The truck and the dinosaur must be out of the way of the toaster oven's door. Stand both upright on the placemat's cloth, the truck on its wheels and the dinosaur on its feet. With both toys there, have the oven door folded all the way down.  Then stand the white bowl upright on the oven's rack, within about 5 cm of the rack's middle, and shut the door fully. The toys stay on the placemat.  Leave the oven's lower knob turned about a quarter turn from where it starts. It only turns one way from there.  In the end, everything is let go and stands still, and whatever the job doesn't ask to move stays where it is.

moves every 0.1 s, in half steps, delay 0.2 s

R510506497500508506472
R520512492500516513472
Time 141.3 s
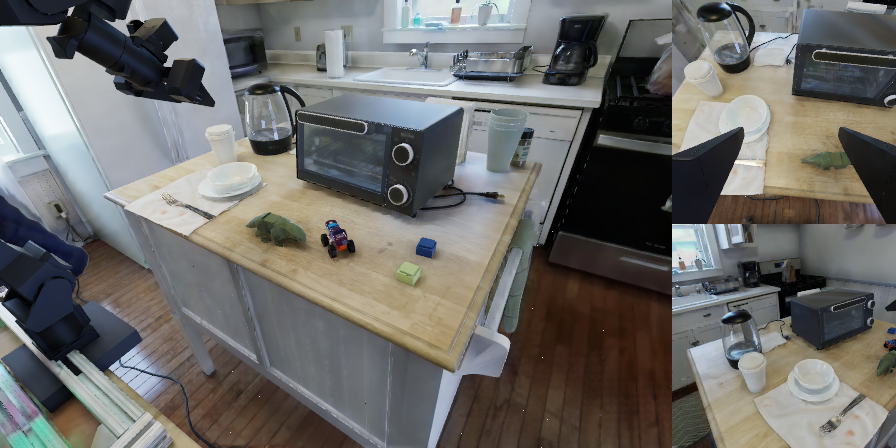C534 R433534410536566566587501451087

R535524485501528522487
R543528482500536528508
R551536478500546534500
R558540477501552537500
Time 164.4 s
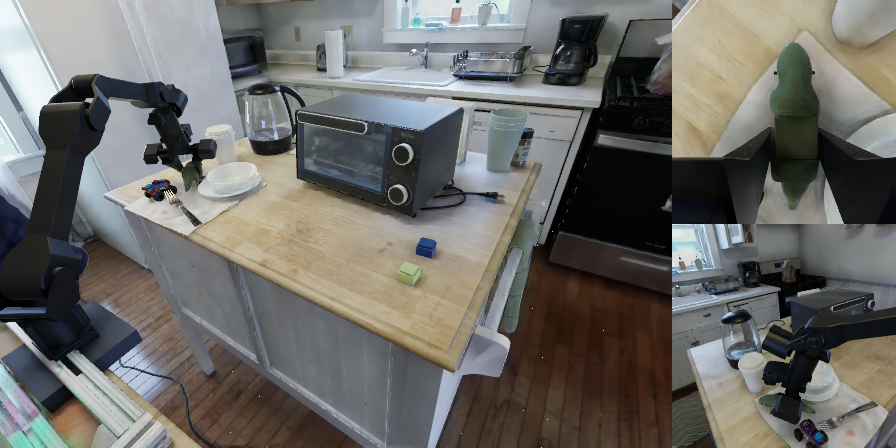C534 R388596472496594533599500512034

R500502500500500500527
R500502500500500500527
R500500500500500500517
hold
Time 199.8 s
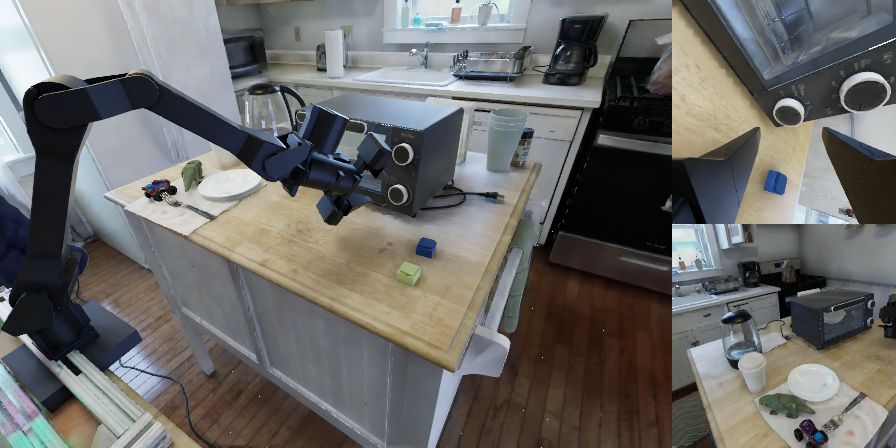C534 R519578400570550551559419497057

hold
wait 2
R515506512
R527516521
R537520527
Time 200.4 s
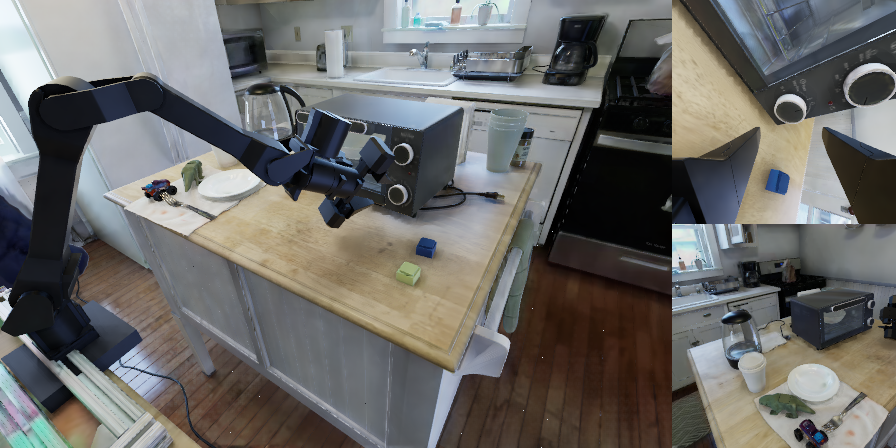C534 R520580400571549550559420496057

R540526530
R533522525
R525516520
R514506509
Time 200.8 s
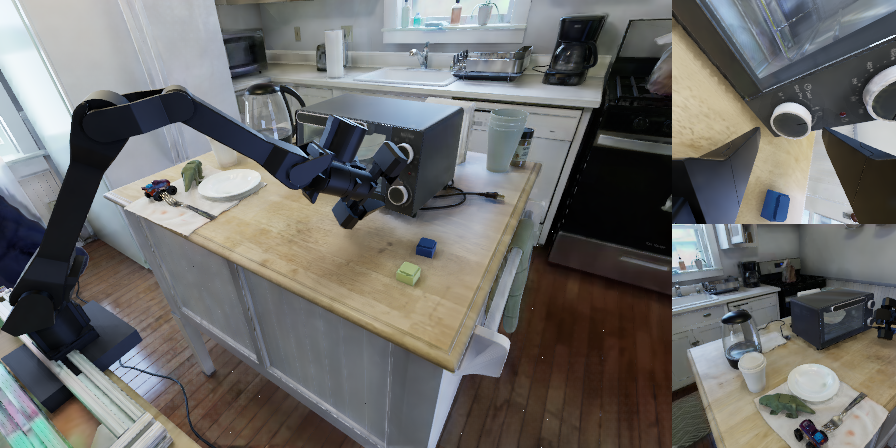C534 R527584405570550551559420496057

R506504502
R500500500
hold
hold
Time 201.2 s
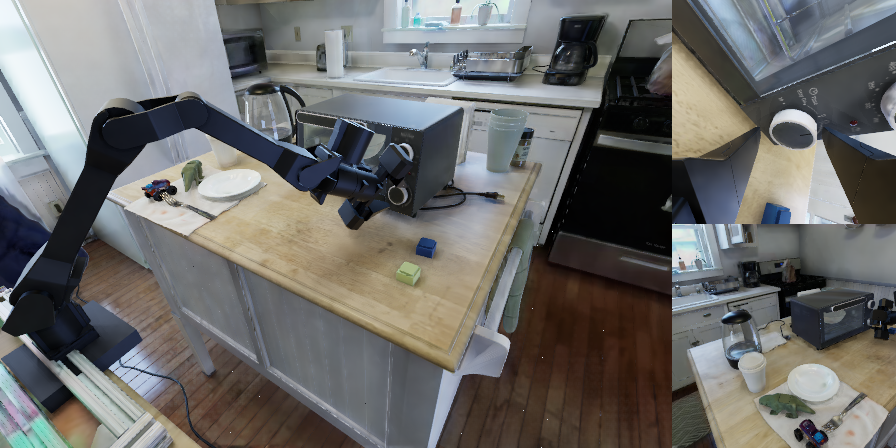C534 R529586407570550551559420496057

hold
R500500500500500500495
R500500500500498500495
R501500498500500500492
R500500500500500500492
R500502500500500500495
R501500498500500500492
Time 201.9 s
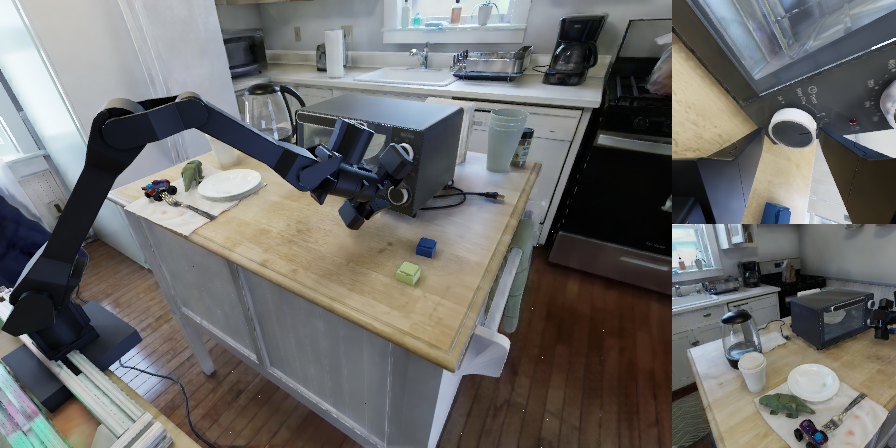C534 R529586407570550551559420496046

R498500499500500500495
R498502499500500500492
R500498500500500500492
R501498498500500500495
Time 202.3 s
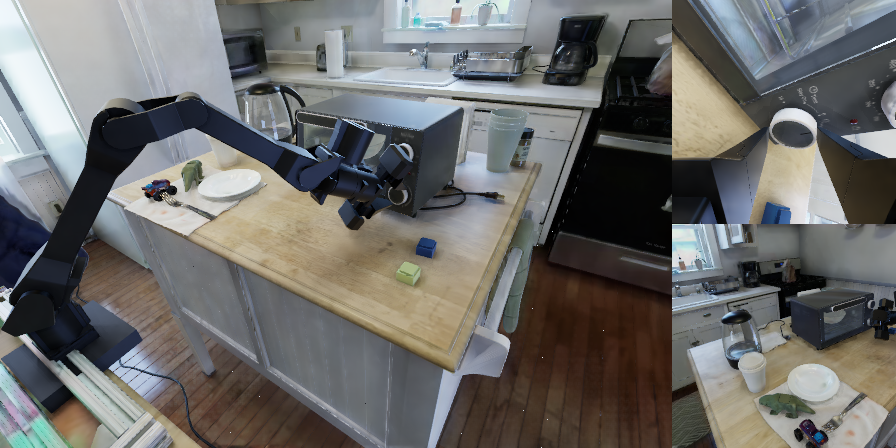C534 R529586407570550551559420496041

R501498498500500500506
R502500501511504506500
R503500503520506510500
R502500505534510517500
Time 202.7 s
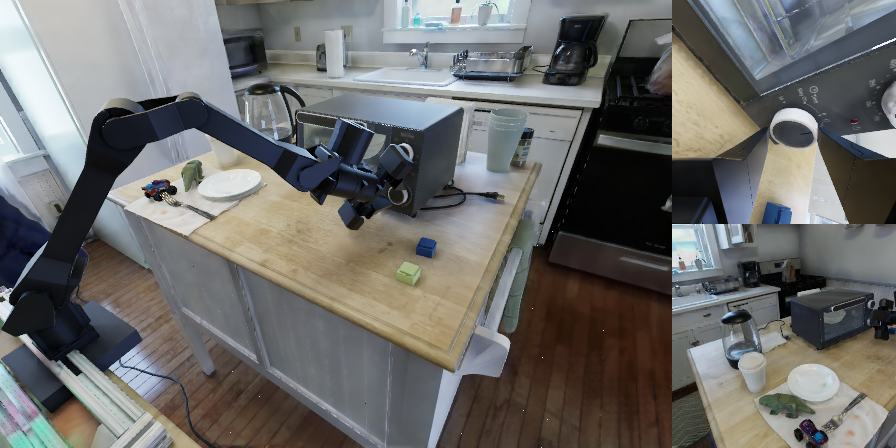C534 R529586407570550551560420495041

R502498505541514522500
R502500505546516532500
R502498505548516537500
R503498503549516540500
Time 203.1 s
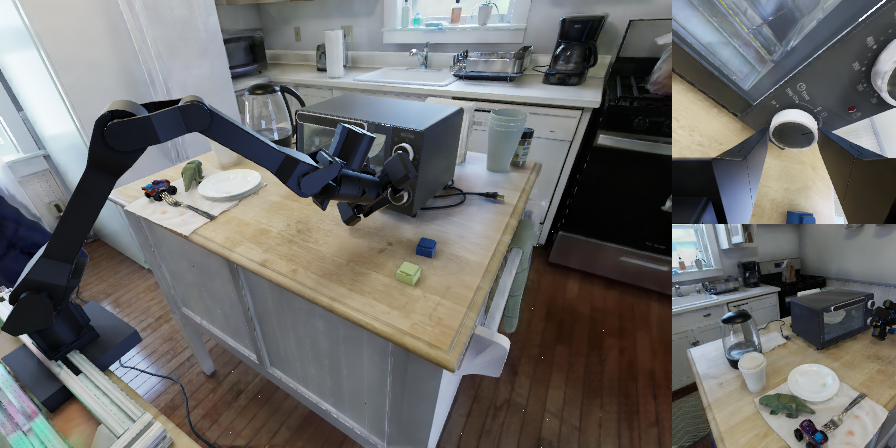C534 R529586407569547556568432473041

R503498503547516541500
R501500503545516545500
R501498503545516545500
R500498500543518544500
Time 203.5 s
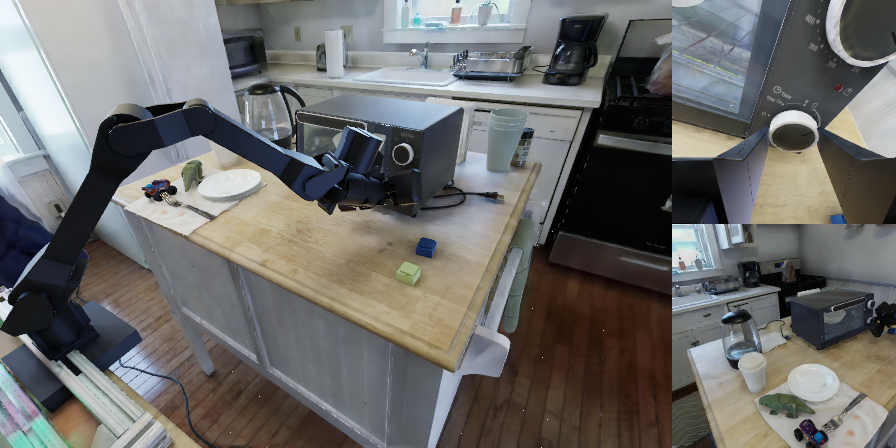C534 R529586408563546563578467446040

R498498499541520545500
R498500499539524544500
R499498497540526542500
R497500497534524536500
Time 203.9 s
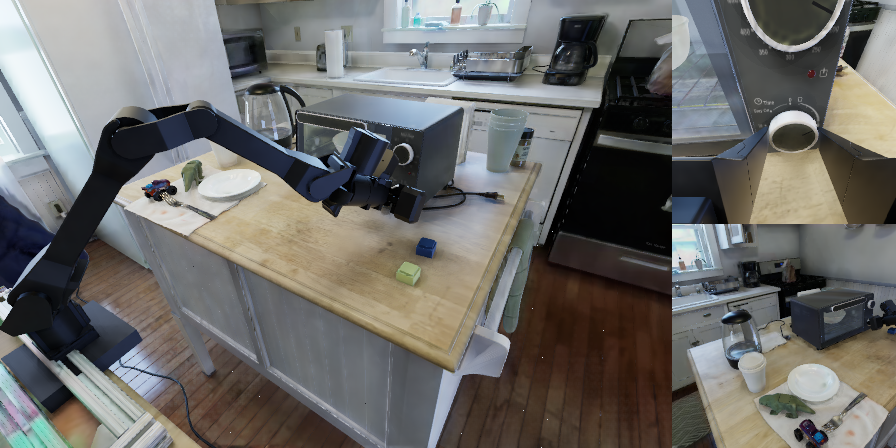C534 R529587408559546567572508431041

R497498497529520532500
R499500497521514523500
R501498498513508516500
R500500500507504509500
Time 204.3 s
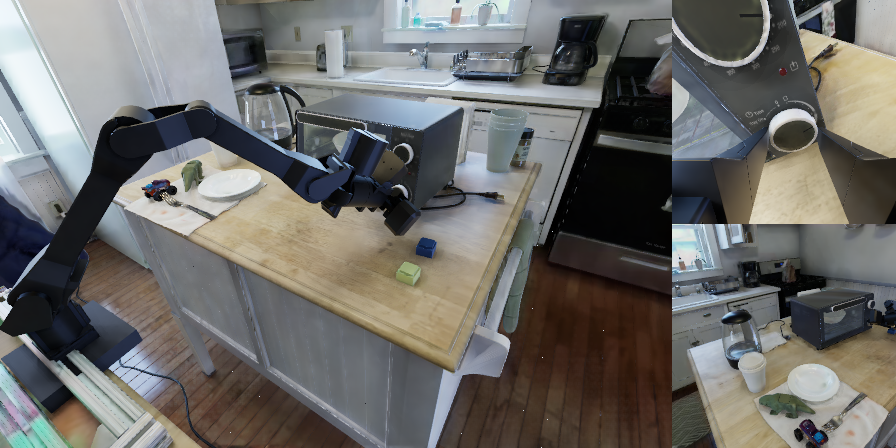C534 R529587407559545568555540426041

hold
hold
hold
hold
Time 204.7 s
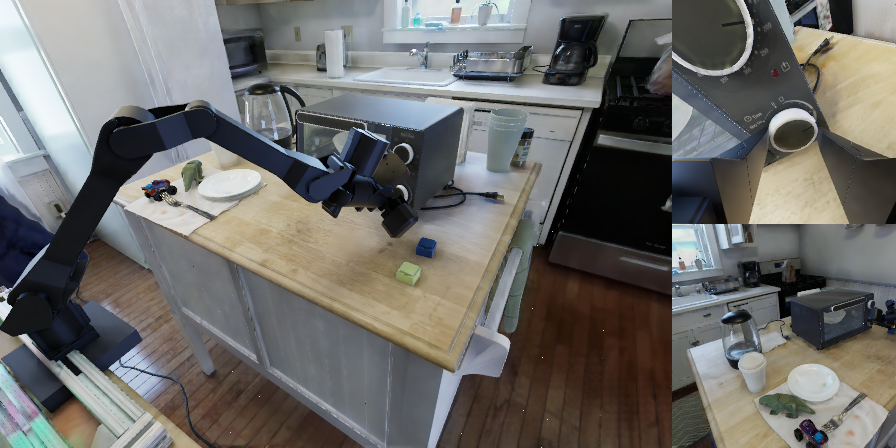C534 R529587407558545568550546427041

R501500498500500500516
R501500498500500500516
R501500498500500500510
R497500501
R500500500
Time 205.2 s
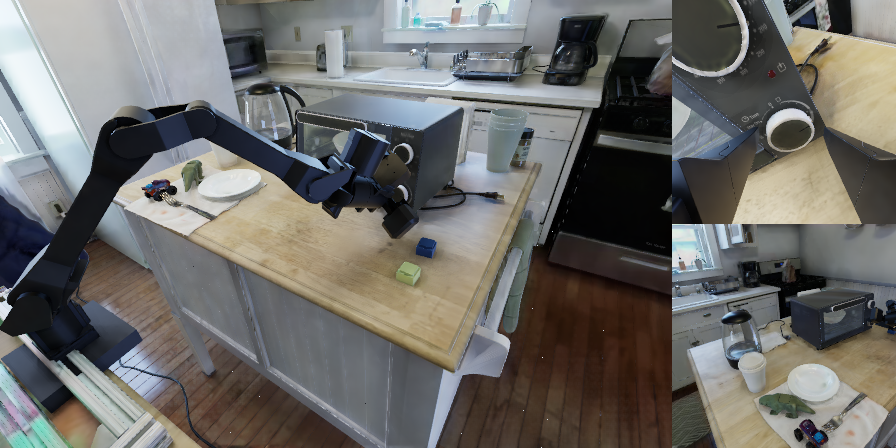C534 R529587407558545568550546426058

R500500500
R502496501
R492492488500504500500
R480486478500506500500
